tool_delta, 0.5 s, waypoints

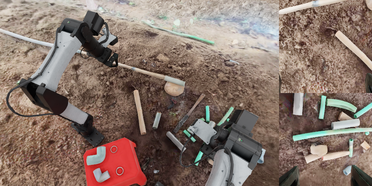R 272 588 181, 16 93 32, 62 -35 70, 62. L -150 517 551, 28 90 34, 81 -3 -59, 98. Camera 1186, 0 82 57, 100 0 0

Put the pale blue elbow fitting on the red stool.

R385587580497492562505 L500500500500500500500
